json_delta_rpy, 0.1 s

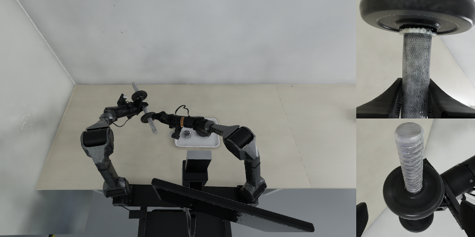R 352 132 170, 32 89 -34, -23 42 88, 99. L 450 223 151, 60 -58 -55, 22 -55 81, 24. Camera -160 38 1046, 51 0 -86, 0 -100 1

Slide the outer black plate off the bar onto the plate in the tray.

{"right": {"position": {"x": 0.0, "y": 2.5, "z": -0.9}, "rotation": {"roll": 0.1, "pitch": -0.3, "yaw": 0.0}, "grip": 1.00}, "left": {"grip": 0.00}}
